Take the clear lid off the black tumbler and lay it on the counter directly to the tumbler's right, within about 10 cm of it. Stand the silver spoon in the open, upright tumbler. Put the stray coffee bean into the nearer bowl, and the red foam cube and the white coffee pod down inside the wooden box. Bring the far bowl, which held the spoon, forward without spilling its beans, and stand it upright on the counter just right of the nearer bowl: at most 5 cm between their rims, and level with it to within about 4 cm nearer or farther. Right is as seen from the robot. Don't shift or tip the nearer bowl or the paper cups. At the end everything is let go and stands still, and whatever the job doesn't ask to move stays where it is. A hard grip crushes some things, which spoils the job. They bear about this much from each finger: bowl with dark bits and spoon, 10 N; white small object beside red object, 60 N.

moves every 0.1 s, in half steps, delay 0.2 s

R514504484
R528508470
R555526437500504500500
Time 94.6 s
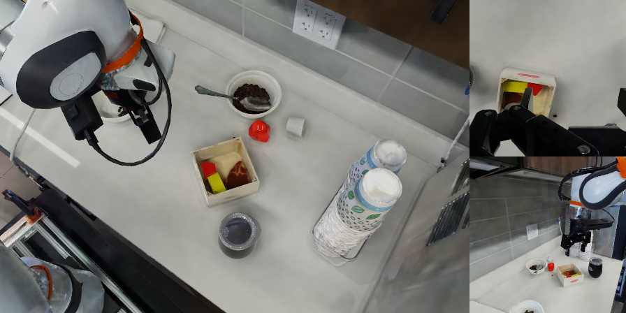C563 R455652344501600505449496586084e386553247

R580544411498506498500
R599560388498512498487
R608568379498516498487
R609572377498522498474
R609572377496524499484
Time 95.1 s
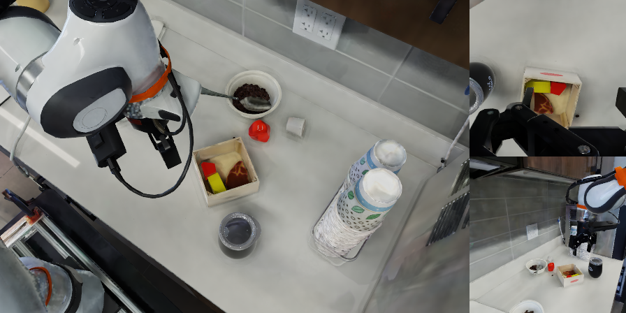C563 R466658332500600504454497589077e387553248

R609570377494526501469
R612568379494528501477
R612566381494526501484
R610562383494524503493
R597556403496514503500
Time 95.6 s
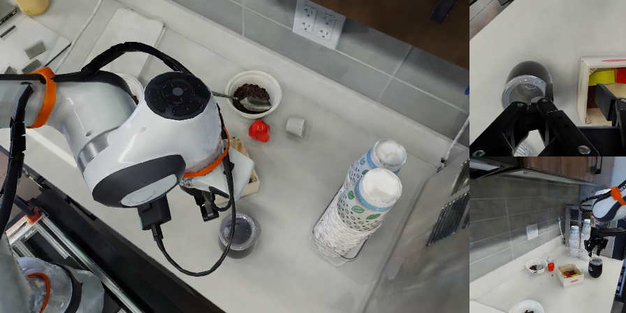C563 R488671306501600502474498596039e394550257

R583550421496506501500
R558548451
R534546473
R520544487
R513540490
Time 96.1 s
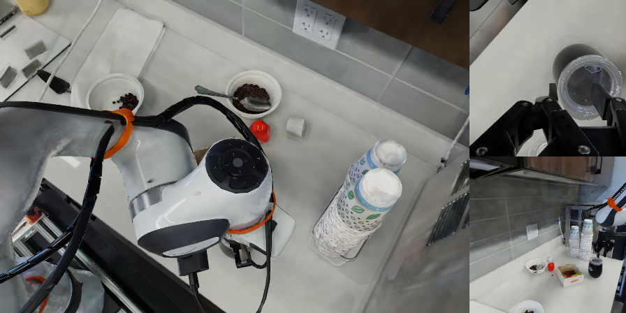C563 R500680294500600501481499598038e407547263

R511526490
R509514493
R507506493
R507500493
R507498493
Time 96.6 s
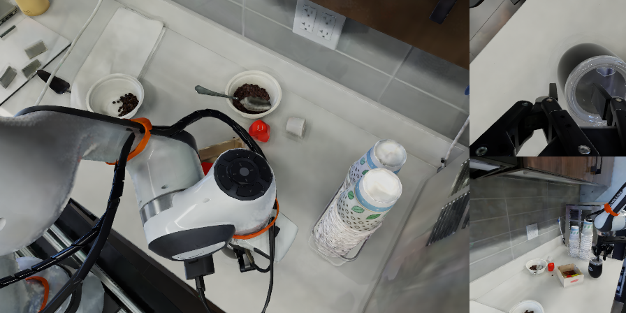C563 R501686293500600500481500598038e413547266

R507498493
R505498495
R505498495
R504500497
hold
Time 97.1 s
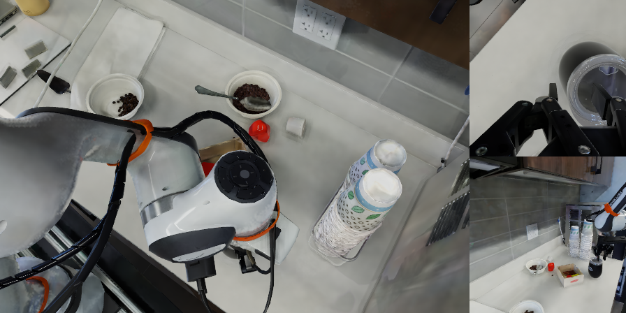C563 R501686292500600500480500598038e414547266

hold
hold
hold
R500500500500500502462
R500500500500500502462
R500500500500500502465
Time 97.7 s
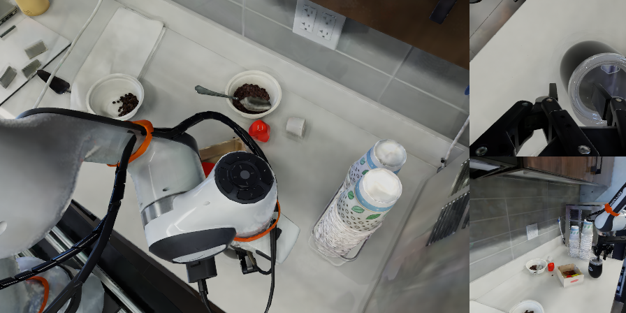C563 R502686292500600500480500598035e414547266

R498500500500500502474
R498500500500500502483
R496500501500500502490
R496500501500500502491
R496500501500500502491
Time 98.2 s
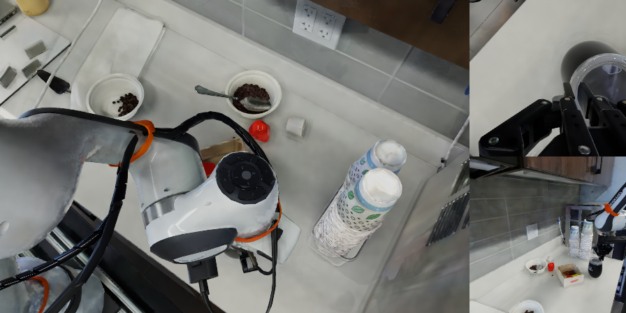C563 R502686292500600500479500598009e414547266

hold
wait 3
R498484502
R500468502
R508454499502502500491
R516442496506500497491
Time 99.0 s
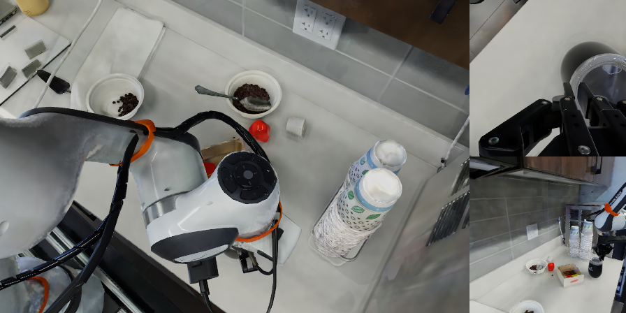C563 R502686292499600499479500598009e414547266

R541450474509500495491
R564462454511500494491
R583490433509500495491
R596514423
R585554433498500500491
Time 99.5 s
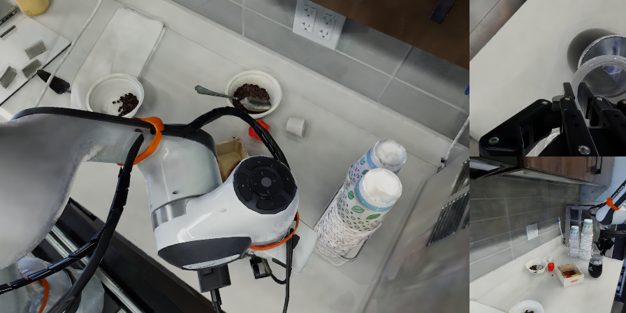C563 R508679288500600503479497598009e413547265

R573586447492500501491
R548618471490500499491
R529636488490500499491
R516630498492500497491
R513618506495500497491
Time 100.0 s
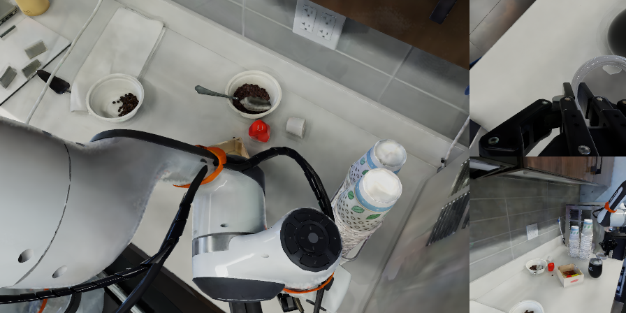C563 R518689277498600503479497598009e428549269

R514588510
R516564510
R517546506499500494491
R517534506499500492491
R517522504501500492519
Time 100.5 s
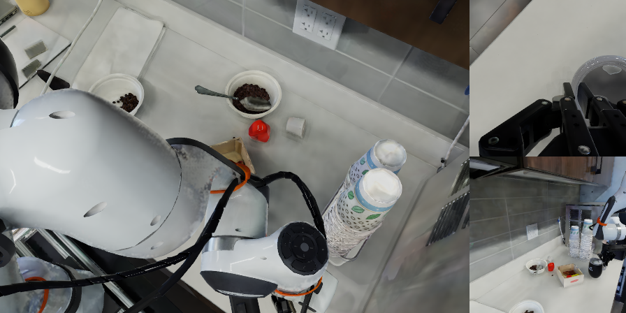C563 R518709277497600500479499598009e445555278

R514512502501502494519
R512504502501502494518
R512500502501502494510
R510500503501500494500
R508500503501500494500
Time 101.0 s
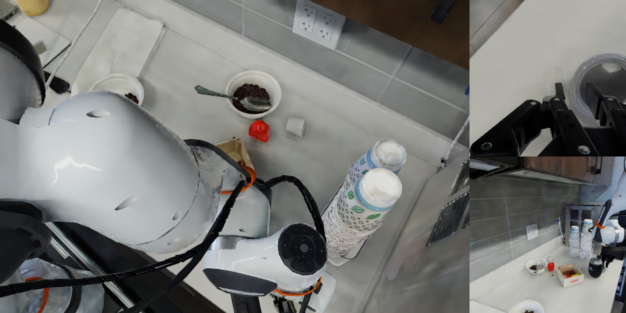C563 R519712277497600500479500598027e448557280

R507502503
hold
hold
hold
R496500499
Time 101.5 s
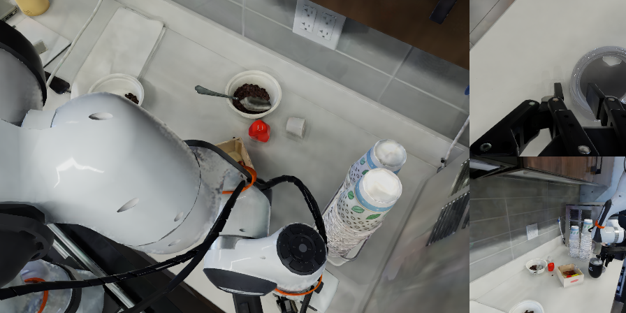C563 R520712277500600500479500598028e448557279

R496500499
hold
hold
hold
hold
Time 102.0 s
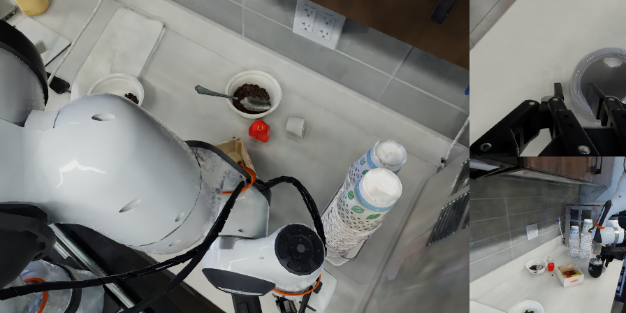C563 R520712277500600500479500598028e448557279

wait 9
R498476500
R498456500
R496418503
R493388505
R487364538500504502500
R482354571500504500500
R476376615500494498500
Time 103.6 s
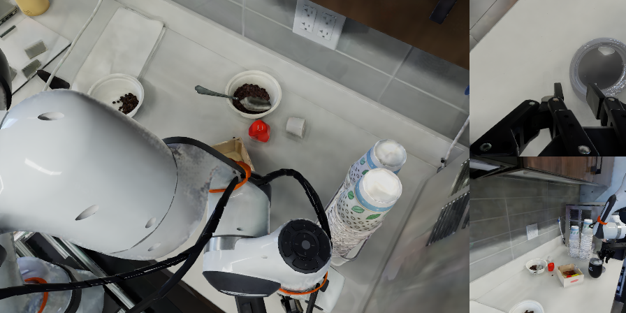C563 R522702277502600501477500597028e441554276

R470406642499482496500
R467446660497462496515
R468476666493446497515
R474500666492432497525
R482512664490422497517
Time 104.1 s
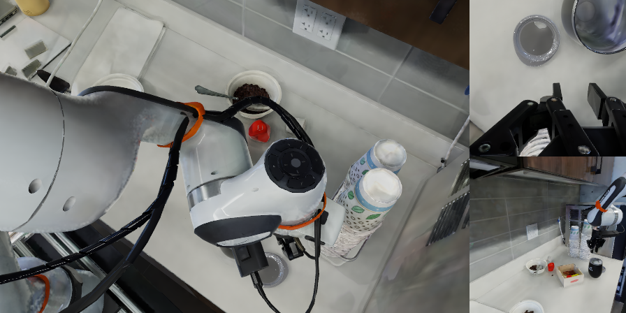C563 R520682301506600504464498593035e425548272

R496524664490414497523
R504534667490412499515
R511544670488410502526
R512552676490412503519
R514560678491414505513
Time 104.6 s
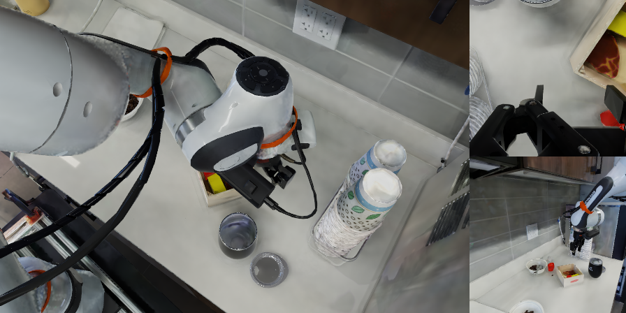C563 R513682336507600505419503558071e428551282

R514566678489418510505
R515576657490442512500
R518586639492466511500
R518586594492486511500
R515584558493494509500
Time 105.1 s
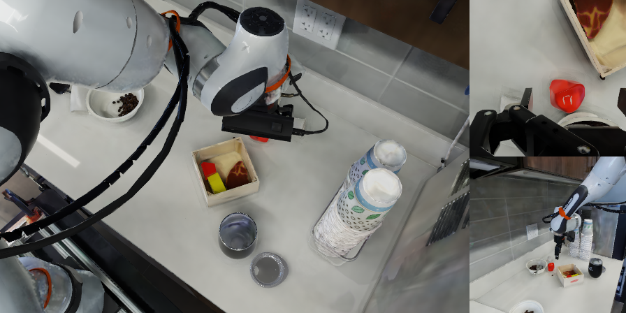C563 R513689364504600505402503518084e438557295

R512560529493498507500
R508538515495500505500
R506522511495500505500
R503514510
R501514506
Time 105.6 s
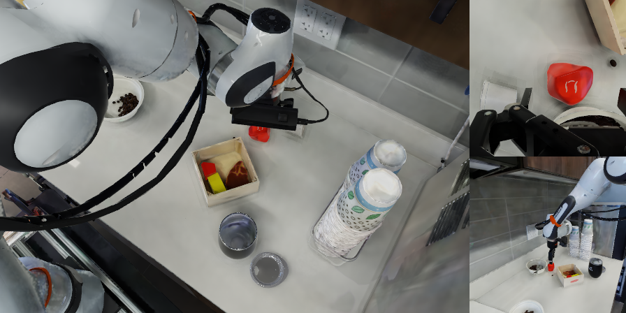C563 R515699372501600503401501514084e446564304

R499516504495500505500
R499516504
R501512504
R501508504
hold
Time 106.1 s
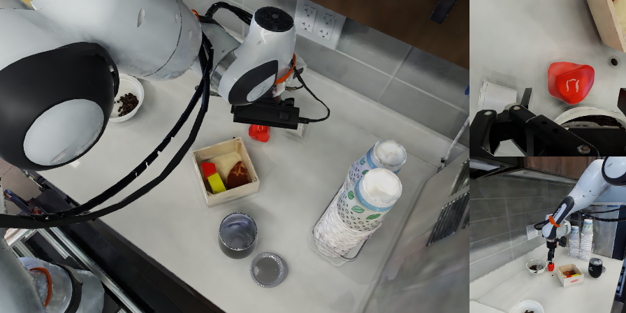C563 R515700373499600502401499514084e446566305

hold
R501496496
R499496496
R497496496
R498496498
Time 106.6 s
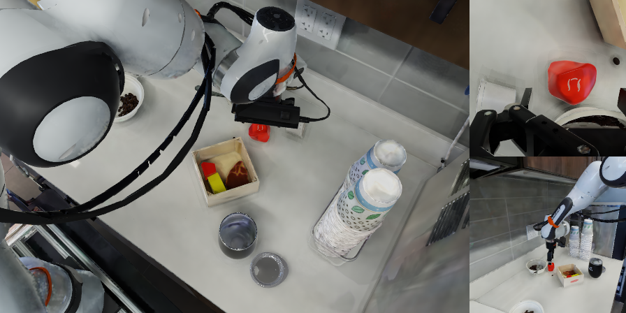C563 R516701374499600501401499514084e447567306

R498496498
R498496498
R498496498
R498496498
R498510500
R496524503502500498500
R496544503
R498560502
R503564504
R505560505
R507544507503502495460
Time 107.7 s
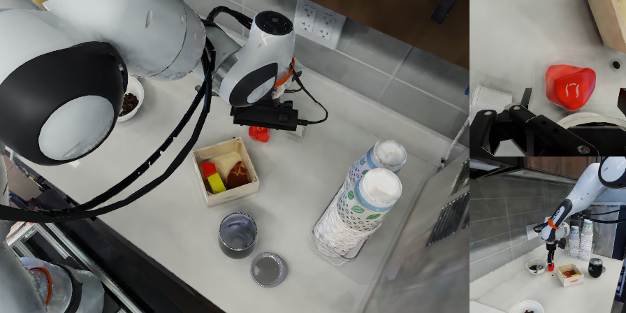C563 R514704373498600501401498513084e448568307

R507528509503502495460
R507516509503502495460
R508512511503502495460
R510510511503502495460
R509510509503502495460
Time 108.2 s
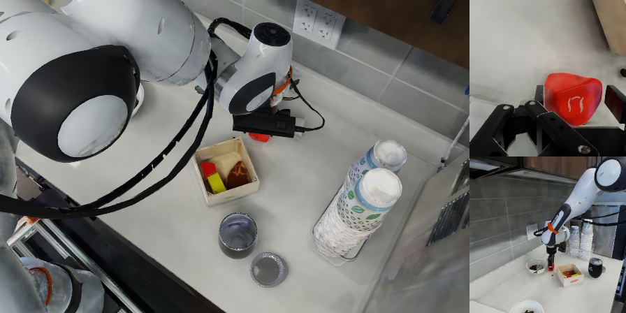C563 R514710373498600500401498513059e450570309

R507512507502502498460
R505512503502500498460
R503510504500500500460
R502508502
R500506502
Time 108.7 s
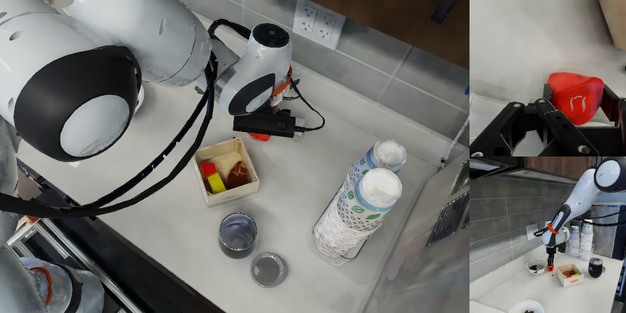C563 R515710374500600502401500514049e450571310

R500506502
R500506502
R500490502
R500472500
R497454496
R495436491
R486410472499502504490
R475390453497504507490
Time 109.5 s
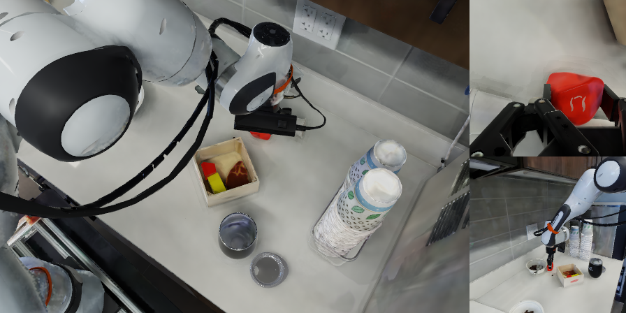C563 R516709375501600503401501514049e449569308

R449378416500510512490
R423376386500516516490
R390406369504522514490
R365436362508522511490
R363474379507518505490
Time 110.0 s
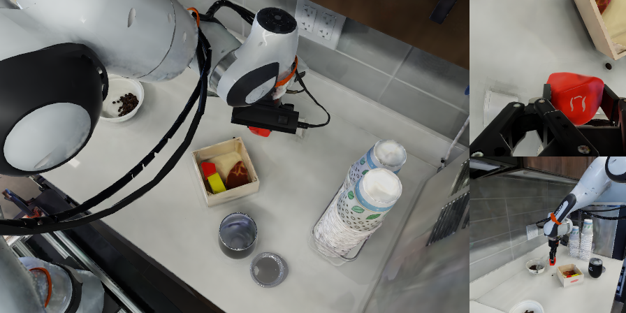C563 R513696368497600503402497520049e444562302

R378498399508514499490
R415516432508508497490
R446528459506504497490
R473534480
R489538494
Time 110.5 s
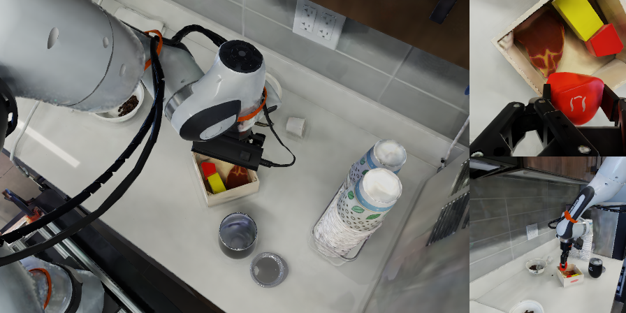C563 R495697351495600506405494530049e433554291

R496538501
R498538502
R498522502502496500514
R501506504502496500514
R501494504504496499514
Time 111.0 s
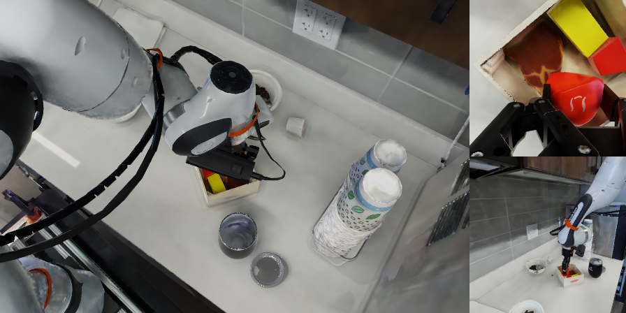C563 R494705350496600506406494532049e436556294

R501486504504494501509
R498484502504494501500
R498486502502494502500
R498486500
R495488497
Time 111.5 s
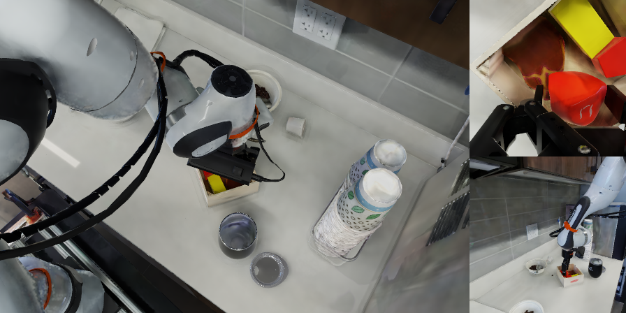C563 R494706350496600507405494532064e437556295

R495488495
R493490495
R493494495
R493496495
R493500495
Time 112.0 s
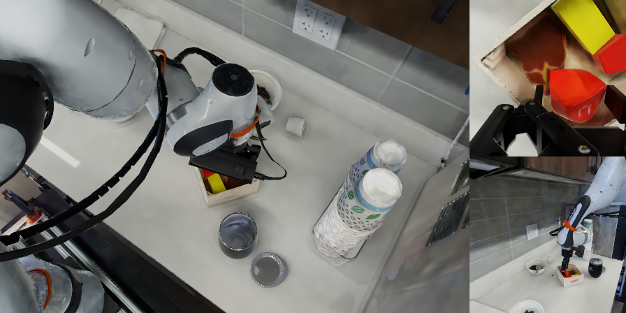C563 R495705351496600508405494530064e437556294

R495502497
R495502497
hold
hold
hold
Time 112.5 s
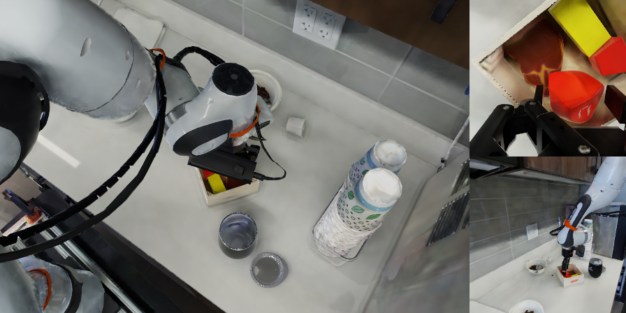C563 R494705350495600507405493530064e436556294

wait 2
R498478498
R493458495
R493436495500512500500
R497422494500522500500
R525436508496548499500
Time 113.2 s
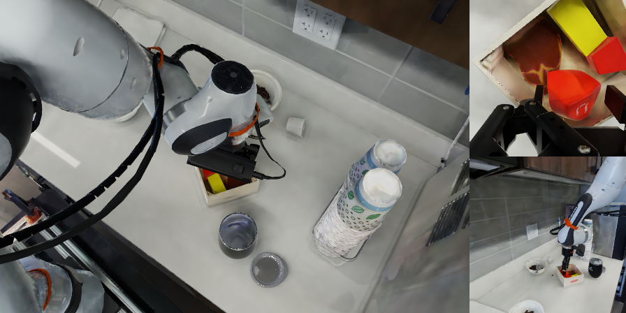C563 R494702350495600508405493530064e435555293

R554458522494570499500
R575482531492586499500
R589498542490592501500
R594510547488596502505
R597520553488596504505
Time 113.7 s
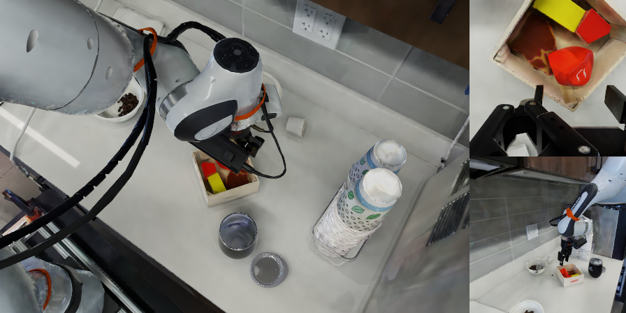C563 R500690353499600510425493566064e432553289

R603526558488596504506
R608530561488596502500
R621538569486596502500
R631544578486596502500
R638552585486592502500
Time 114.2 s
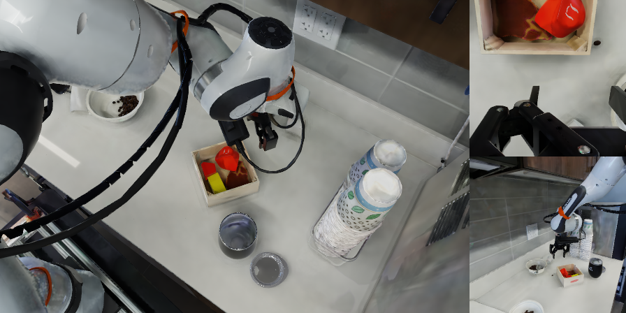C563 R514690361500600508471492595071e439558296

R640560589486586502500
R616564576486572502500
R592564563488558502500
R561554542490538501500
R538540527492522499500
